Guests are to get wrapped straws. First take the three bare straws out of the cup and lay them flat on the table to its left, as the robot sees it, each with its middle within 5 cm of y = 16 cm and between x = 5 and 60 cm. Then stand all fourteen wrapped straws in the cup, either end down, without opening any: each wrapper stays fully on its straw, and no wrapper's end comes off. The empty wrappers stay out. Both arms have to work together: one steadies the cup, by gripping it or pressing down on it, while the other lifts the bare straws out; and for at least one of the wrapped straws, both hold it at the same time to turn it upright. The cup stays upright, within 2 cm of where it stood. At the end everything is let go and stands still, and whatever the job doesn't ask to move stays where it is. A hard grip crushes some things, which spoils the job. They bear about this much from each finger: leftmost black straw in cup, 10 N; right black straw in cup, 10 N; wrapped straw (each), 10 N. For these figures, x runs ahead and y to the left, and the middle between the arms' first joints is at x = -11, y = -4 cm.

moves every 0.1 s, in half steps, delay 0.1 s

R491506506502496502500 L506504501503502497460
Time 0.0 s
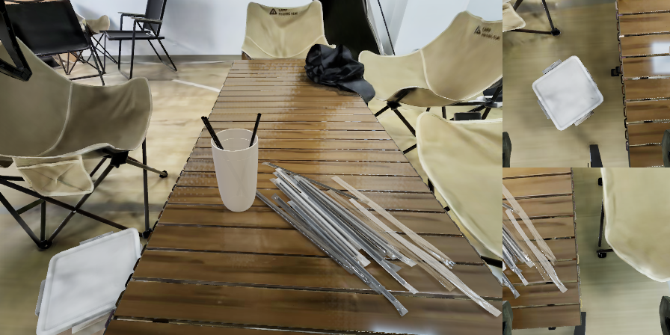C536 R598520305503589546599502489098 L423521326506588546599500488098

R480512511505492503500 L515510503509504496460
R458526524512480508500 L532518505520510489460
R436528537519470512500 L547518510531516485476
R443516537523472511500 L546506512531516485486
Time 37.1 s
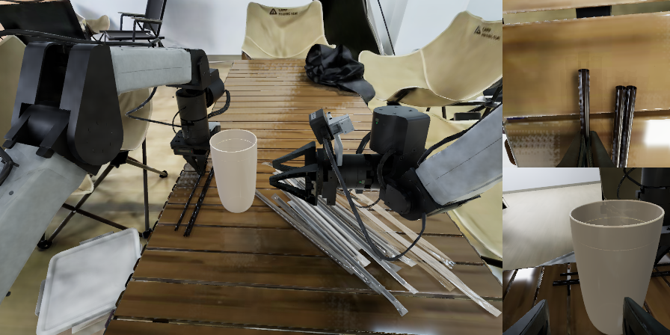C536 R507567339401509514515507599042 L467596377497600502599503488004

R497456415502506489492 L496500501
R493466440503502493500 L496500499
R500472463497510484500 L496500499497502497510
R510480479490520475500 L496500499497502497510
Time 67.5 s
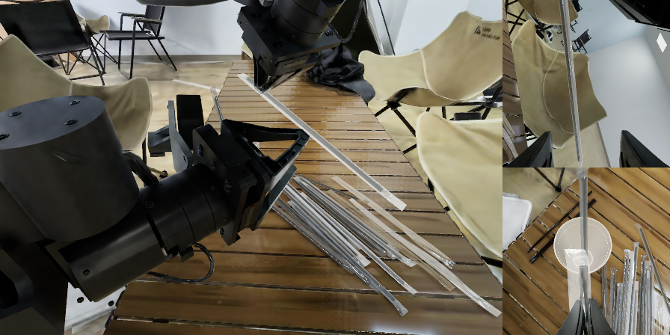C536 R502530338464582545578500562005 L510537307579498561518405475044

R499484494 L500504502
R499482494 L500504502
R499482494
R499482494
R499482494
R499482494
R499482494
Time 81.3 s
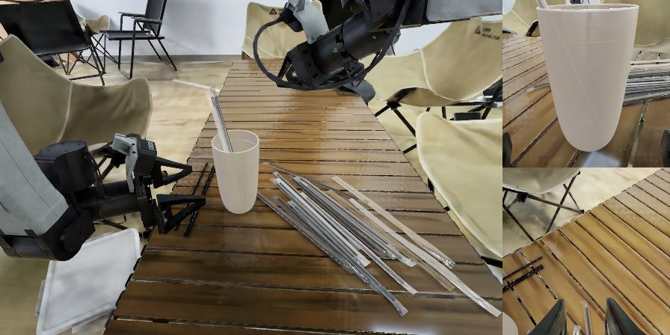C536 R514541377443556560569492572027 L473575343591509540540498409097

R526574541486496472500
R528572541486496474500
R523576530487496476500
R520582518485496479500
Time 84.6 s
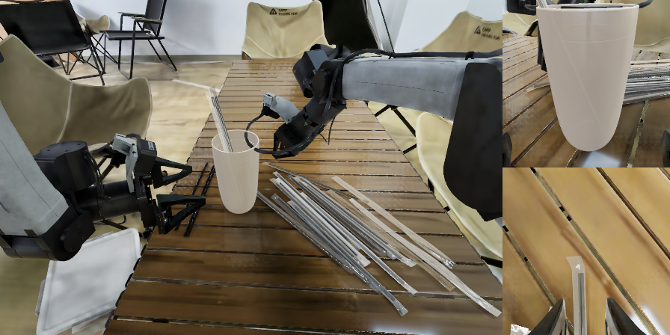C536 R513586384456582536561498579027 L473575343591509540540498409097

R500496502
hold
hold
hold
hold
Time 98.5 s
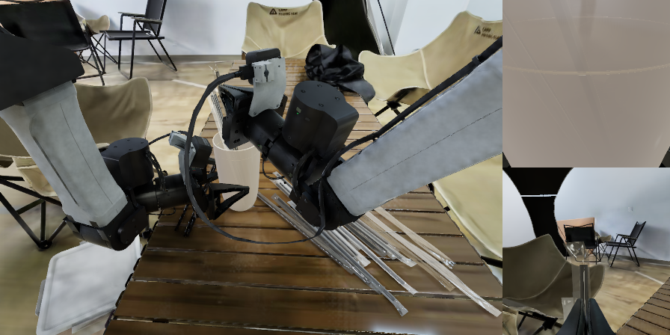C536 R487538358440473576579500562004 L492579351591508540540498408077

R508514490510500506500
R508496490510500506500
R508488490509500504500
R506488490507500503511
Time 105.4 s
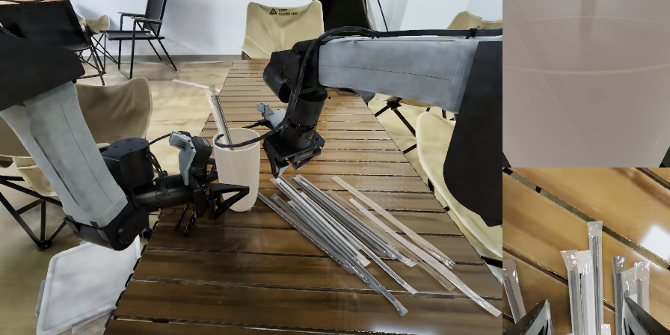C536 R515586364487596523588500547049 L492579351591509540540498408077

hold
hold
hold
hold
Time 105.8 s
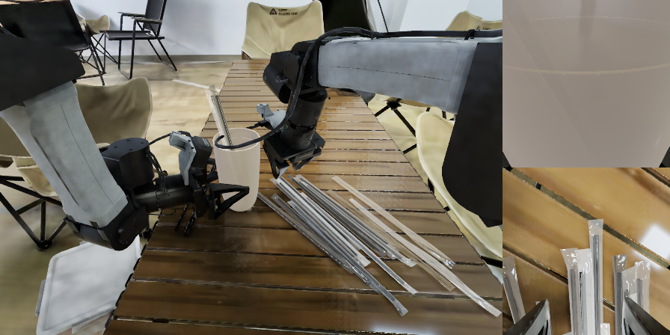C536 R516586364487597523588500548049 L492579351591509540540498408077

hold
R500506498498498500495
R499514496498498498495
R501530494495498497495
R502542491493498495495
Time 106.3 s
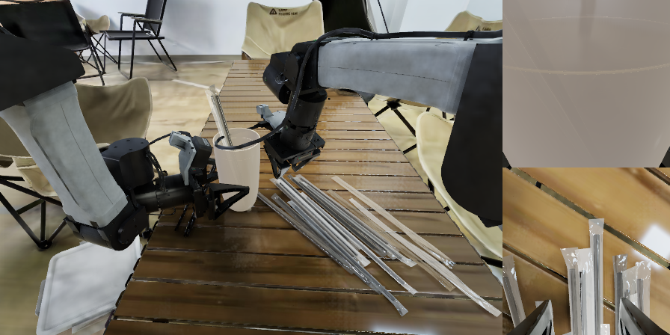C536 R516586364488597522587500549045 L492579351591509540540498408077

R505542493493498495495
R504544491491500496495
R505538493493500495495
R505532493493500497500
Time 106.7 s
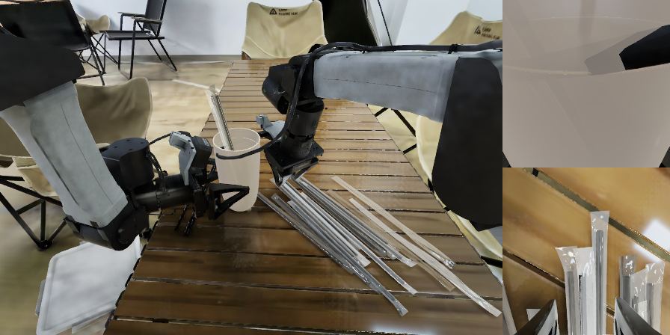C536 R516592363489598519587500549038 L492579351591509540540498408077

R503524495
R503516495498500498500
R501516494497500497500
R501516496
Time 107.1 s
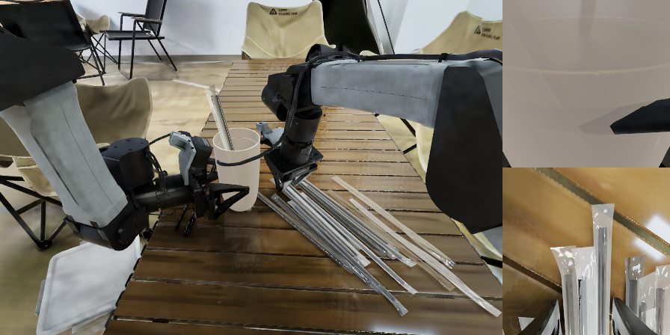C536 R516595362490598517587500549036 L492579351591509540540498408077

R503516495
R503510497498500498495
R503510495498500498495
R503510495498500498495
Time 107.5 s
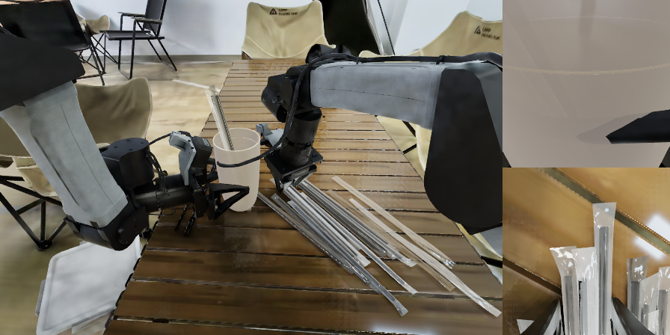C536 R516596362490598516587500550033 L492579351591509540540498408077

R503510497498500498495
R503510497498500498495
R503510497498500498495
R503510495498500498495
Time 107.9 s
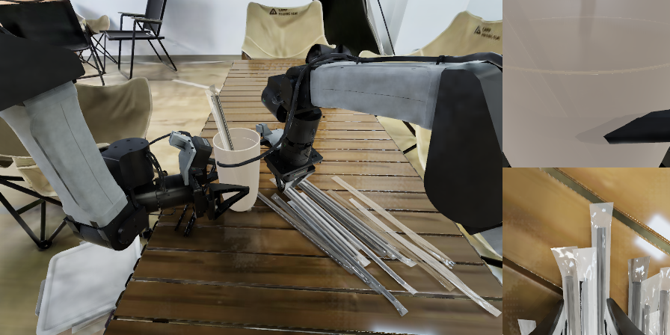C536 R516596362490598516587500550026 L492579351591509540540498408077

R503510497498500498495
R503510497498500498495
R503510495500500498495
R503510495499500496495
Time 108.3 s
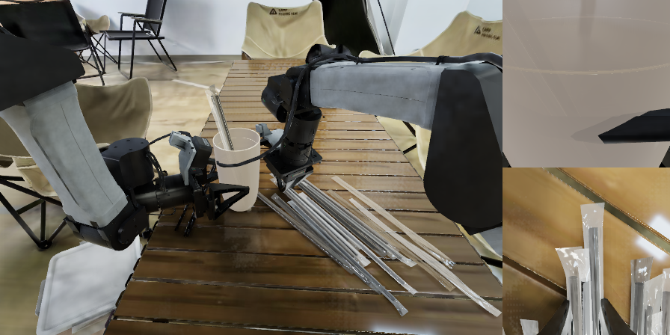C536 R516596362489598516587501550019 L492579351591509540540498408077

R503510497499500496495
R506510499499502496495
R506510499499502496495
R506510499499502496495
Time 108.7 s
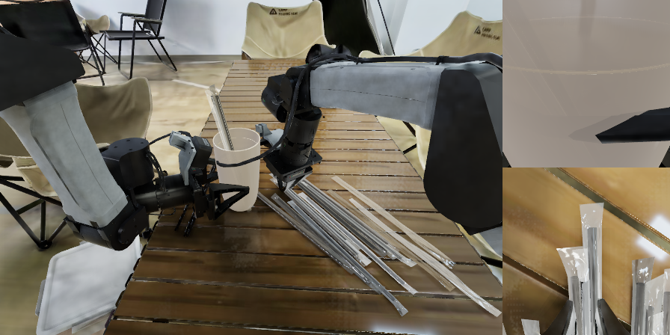C536 R516596362489598516587502550016 L492579351591509540540498408077

R508510498499502496509
R506504499
R506498501502502498500
R506498501
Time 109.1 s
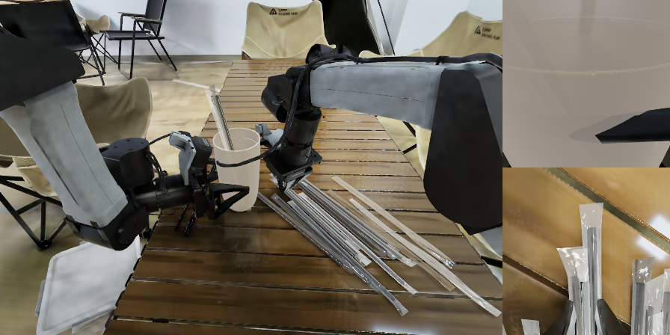C536 R516596362489598516587502550015 L492579351591509540540498408077

R506500501
R504500499
R504500499
R506500499
R506500501
R506500501
R506500501
R504500499
R504500499
R506500499
R506500501
R506500501
R504486501
R503474503506502501500
R500440508511502504500
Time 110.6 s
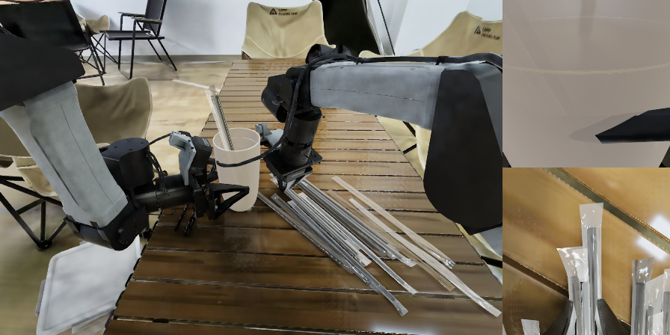C536 R516596362489598516587501550015 L492579351591509540540498408077

R497406513518502508500
R493364516525502511500
R492324518532502515500
R493346516530500514500
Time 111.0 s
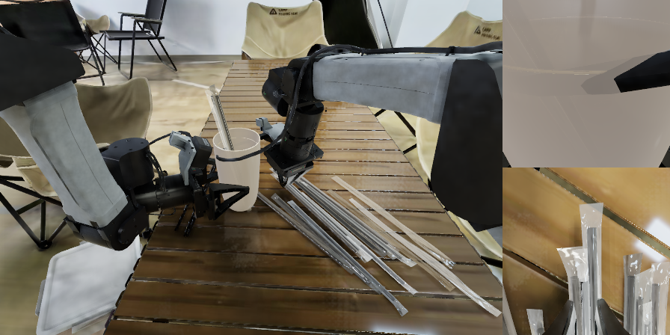C536 R516587363487597521587500550015 L492579351591509540540498408077

R492340508531500518500
R490340500531498520500
R486328493534496523500
R485358497529496520500
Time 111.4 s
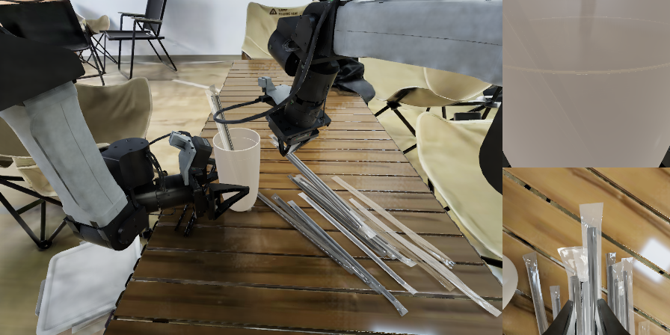C536 R515570364482593531587500550015 L492579351591509540540498408077

R478348495532496524500
R471344490535494527500
R466328485539492530500
R468354487535492527500
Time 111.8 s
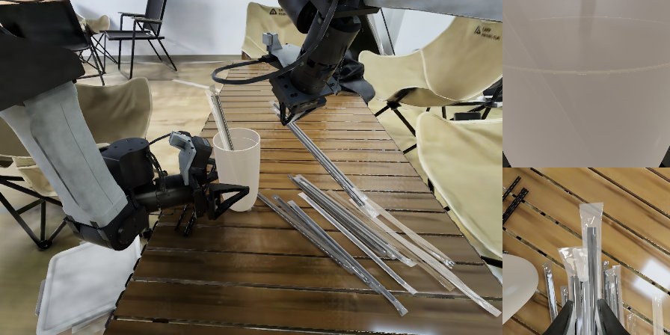C536 R514551363474586543586500551015 L492579351591509540540498408077

R465348489541492530500
R463352492544494533500
R461354492549494536500
R456342495556494541500
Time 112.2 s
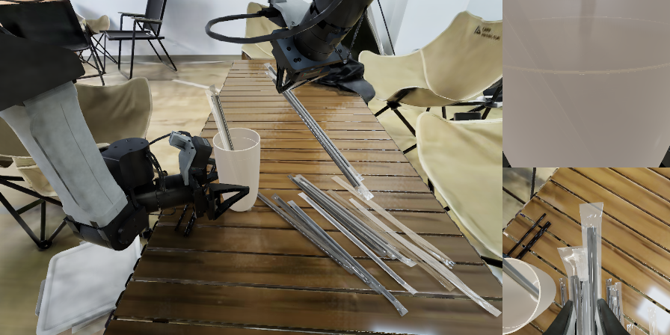C536 R512537361466578554585500553015 L492579351591509540540498408077

R454336498561494544500
R453334502563496545500
R453336502564496547500
R457336501564496547500
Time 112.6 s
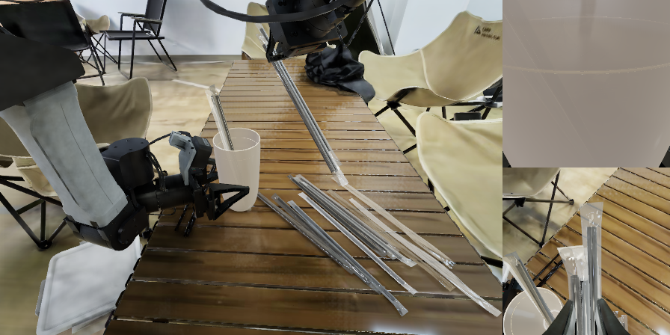C536 R507524360456559567584500555015 L492579351591509540540498408077

R461334498566496547500
R473356498554498539500
R475350491554498539500
R475344487556498541500
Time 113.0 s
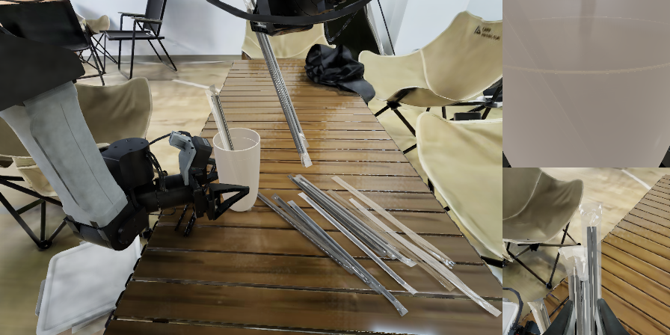C536 R501513361447538576582500557015 L492579351591509540540498408077

R476334483561498544500
R484354481551498538500
R489348480554498539500
R491342477556500541500
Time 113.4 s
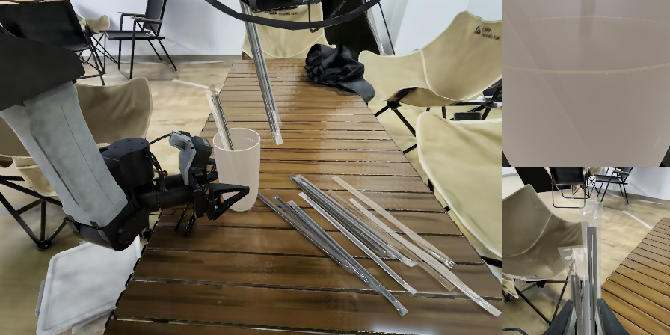C536 R496502362443517580581499558015 L492579351591509540540498408077

R490340474556500541500
R490348472554498539500
R484410475532496526500
R479462480515496513500
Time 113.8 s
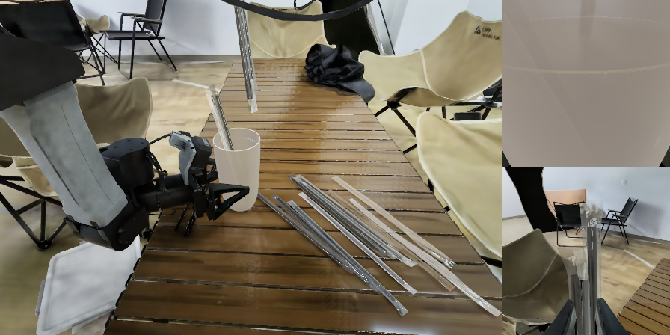C536 R493488361441493581581499559015 L492579351591509540540498408077

R474504485503496503500
R479510490
R482520494496498501500
R485520495496498499500
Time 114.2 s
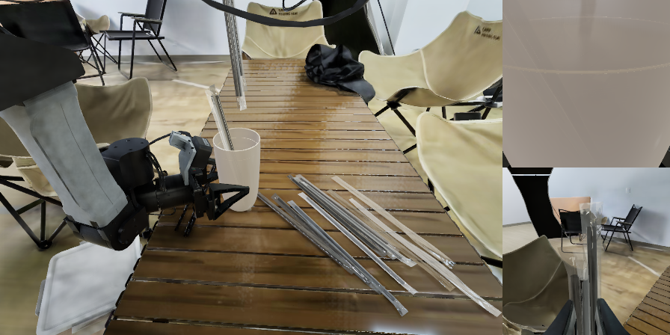C536 R490489360440492579580499560015 L492579351591509540540498408077

R484520493496498499500
R484520491496498499500
R486518493496498499500
R488514492
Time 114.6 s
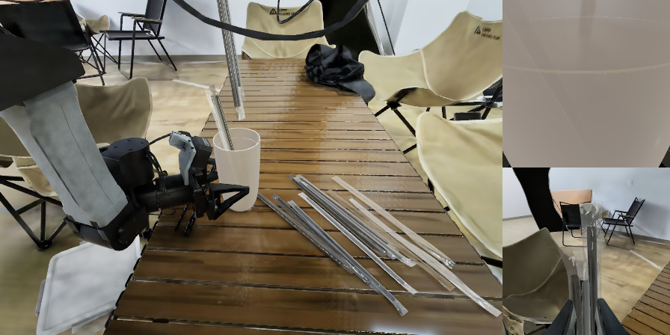C536 R488493360439495579579499561015 L492579351591509540540498408077

R490512494496498501500
R490512492
R488512492496498501500
R490508492
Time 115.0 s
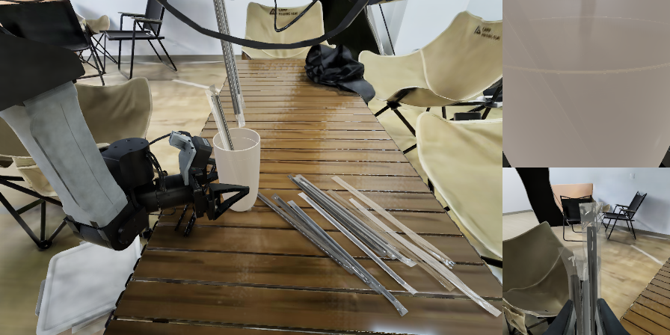C536 R487496360438498579579499562015 L492579351591509540540498408077

R492502493
R496494493
R496490493
R496490493
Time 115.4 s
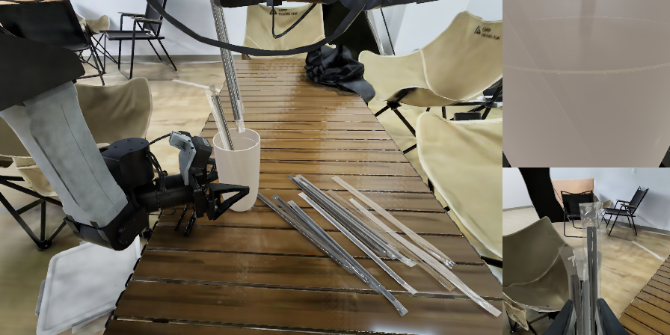C536 R486498360438501579579499562015 L492579351591509540540498408077

R496488493
R496488493
R498488492
R498488492
R496488493
R496488493
R496488493
R496488493
R496488493
R498488492
R501488494
R503488495
R503484497
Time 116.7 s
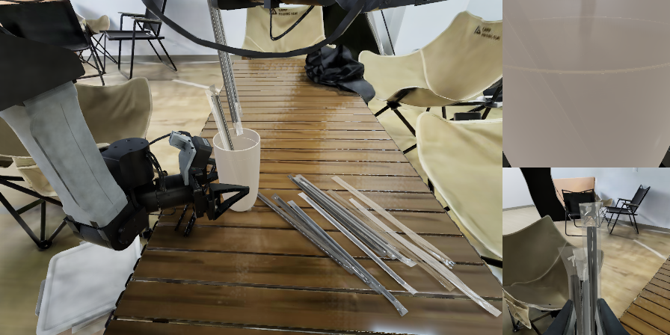C536 R485499359438501578578500562015 L492579351591509540540498408077

R503484497
R503482497
R503482497
R505496495505500503500
R505510495505500503500
R508538490
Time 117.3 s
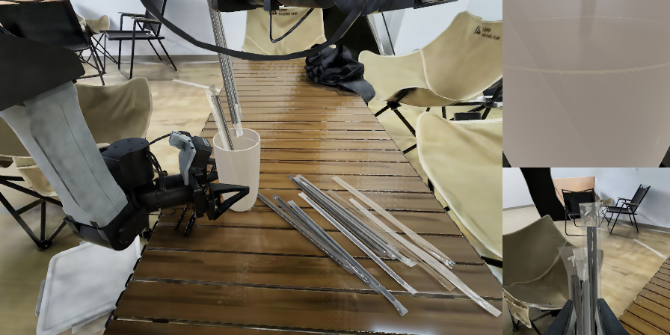C536 R485501360438502578578500562015 L492579351591509540540498408077

R511548487507500505500
R513534485510500506500
R515518482514500509500
R515504482518500515500
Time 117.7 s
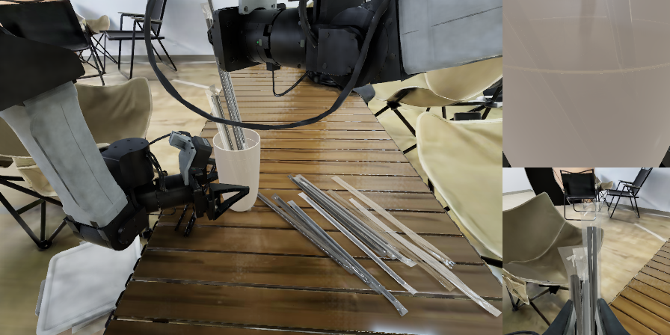C536 R486518359438509578578500562015 L492579351591509540540498408077

R515506482518500515500
R513514485517500513500
R510518488517500513500
R508514492517500513500
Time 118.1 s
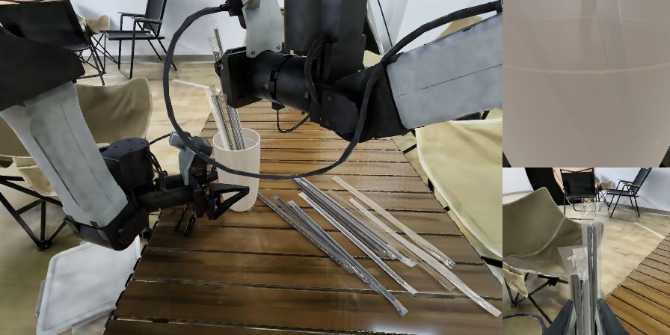C536 R488528356438507578578500562015 L492579351591509540540498408077

R505528495514500509500
R503540497512500508500
R502544500510500508500
R500540500510500508500
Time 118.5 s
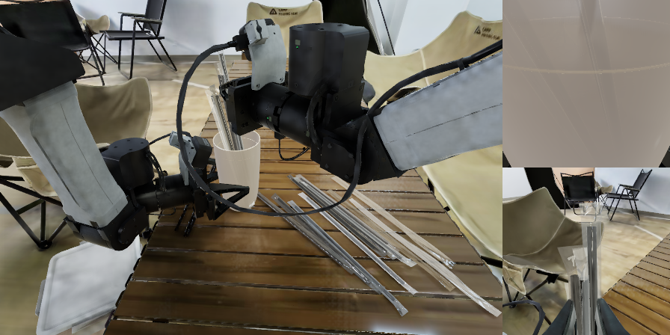C536 R489538355438504578578500562015 L492579351591509540540498408077

R498532502510500508500
R500526502510500508500
R500518500510500506500
R502522500505500503500
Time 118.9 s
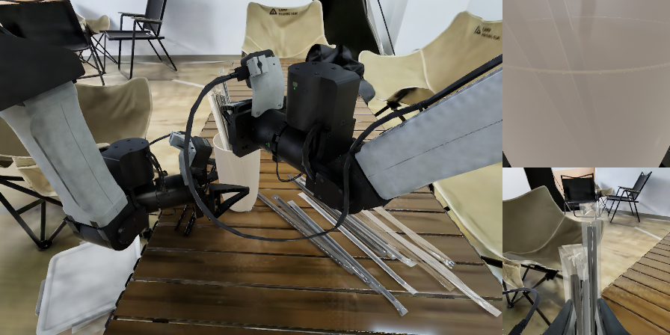C536 R488544356438501578578500562015 L492579351591509540540498408077

R502520500
R502520500
R502520500498500498514
R502520500498500498511
